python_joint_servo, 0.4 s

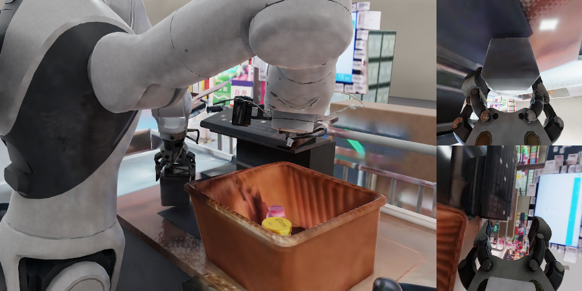R joints -84 21 72 -131 -84 14 -4, 429 -203 314, 73 64 -24, 23 10 97, 82. L joints -34 -86 45 -114 18 -23 -51, 306 90 91, 17 20 -96, -76 65 0, 95. Camera -317 -750 483, 66 70 -27, 72 -69 -1
right.servo_j([-1.462, 0.358, 1.251, -2.285, -1.468, 0.244, -0.073])
right.gripper.move(0.082)
left.servo_j([-0.600, -1.493, 0.777, -1.996, 0.315, -0.407, -0.886])
left.gripper.move(0.095)

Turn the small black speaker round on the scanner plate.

right.gripper.move(0.083)
left.servo_j([-0.575, -1.439, 0.771, -1.986, 0.104, -0.251, -0.988])
left.gripper.move(0.054)
